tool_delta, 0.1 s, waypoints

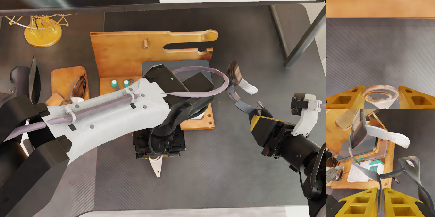R 239 609 270, -49 43 76, 81 55 20, 4. L 29 692 223, -3 100 -8, 99 4 11, 33. Camera 738, 6 90 43, 100 -7 0

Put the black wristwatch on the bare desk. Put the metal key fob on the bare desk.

R503497500496500480496 L495503529496491502489
